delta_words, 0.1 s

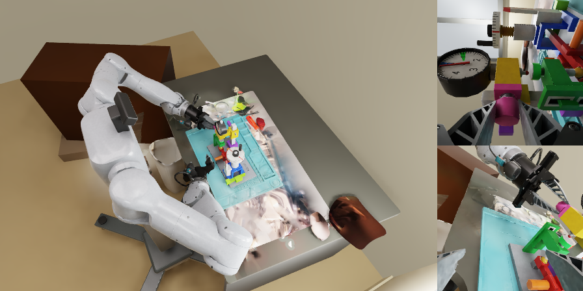R -88 1016 637, -3 31 95, 86 -48 19, 81. L -13 978 797, 83 3 -56, -5 100 -2, 22. Camera 1118, 0 82 57, 100 0 0

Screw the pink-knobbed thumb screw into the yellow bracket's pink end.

R right 0 tipaway 0 open 1 L near 1 tipaway 4 tipright 9 close 16
